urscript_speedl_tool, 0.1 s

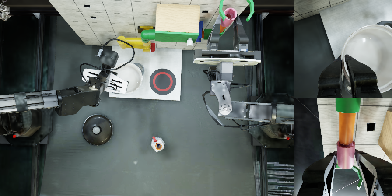R 189 567 242, 5 -1 100, -100 5 5, 29. L -133 883 170, 16 87 47, 95 -1 -31, 3. Camera 949, -1 100 9, 100 1 0

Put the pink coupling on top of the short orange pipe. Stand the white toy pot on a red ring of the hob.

speedl(in_tool([0.016, -0.001, 0.001, 0.00, 0.00, 0.00]), a=5) # right
rq_move(255) # right
speedl(in_tool([0.000, 0.000, 0.000, 0.00, 0.00, 0.00]), a=5) # left
rq_move(255) # left
